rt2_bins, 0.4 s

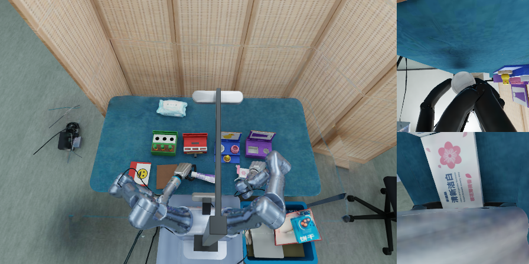R 290 -298 34, -19 2 -98, 93 -30 -19, 59, tips -11 90 124, -25 136 144, -25 80 84, -39 82 69, -57 80 62. L 277 61 45, -12 -84 -53, 99 -16 2, 30, tips 27 93 115, 56 117 140, 46 80 85, 53 84 62, 67 80 48. Camera -134 30 1366, 47 1 -88, 3 -100 0

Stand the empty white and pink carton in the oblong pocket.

0 146 121 170 152 125 114 132 128 128 128 128 128 128 128 128 128 128 128 128 128 128 128 128 128 128 128 128 128 219 128 128 128 128 128 128 128 128 128 128 128 128 128 128 128
